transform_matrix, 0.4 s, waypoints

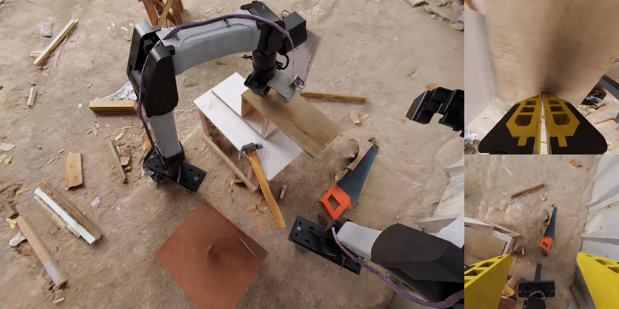R 278 -311 298, 47 1 -88, 0 -100 -1, 94. L 308 89 158, 18 -1 -98, -98 10 -18, 2. Camera -120 -33 692, 34 19 -92, 44 -90 -3
right matrix: 0.883 0.003 0.470 0.278 0.000 -1.000 0.006 -0.311 0.470 -0.005 -0.883 0.298; gripper: 0.094
left matrix: -0.104 -0.979 0.176 0.308 -0.995 0.103 -0.014 0.089 -0.004 -0.177 -0.984 0.158; gripper: 0.002

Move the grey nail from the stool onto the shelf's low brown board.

right matrix: 0.883 0.003 0.470 0.278 0.001 -1.000 0.006 -0.310 0.470 -0.005 -0.883 0.298
left matrix: -0.104 -0.978 0.179 0.308 -0.995 0.103 -0.014 0.088 -0.004 -0.179 -0.984 0.163
